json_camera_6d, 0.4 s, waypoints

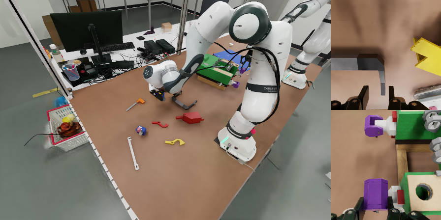R 672 -355 1218, -38 88 28, -81 -46 35, 35. L 57 -129 1041, 41 19 89, -71 -55 44, 32. Camera 752, 7 -67 -74
{"right": {"position": [0.672, -0.355, 1.218], "rotation": [-0.434, 0.093, -0.896, -0.815, -0.464, 0.347], "gripper": 0.035}, "left": {"position": [0.057, -0.129, 1.041], "rotation": [-0.573, 0.815, 0.088, -0.712, -0.548, 0.440], "gripper": 0.032}}

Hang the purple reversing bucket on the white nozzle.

{"right": {"position": [0.674, -0.347, 1.227], "rotation": [-0.440, 0.092, -0.893, -0.811, -0.467, 0.352], "gripper": 0.000}, "left": {"position": [0.057, -0.130, 1.041], "rotation": [-0.574, 0.813, 0.092, -0.710, -0.551, 0.439], "gripper": 0.032}}
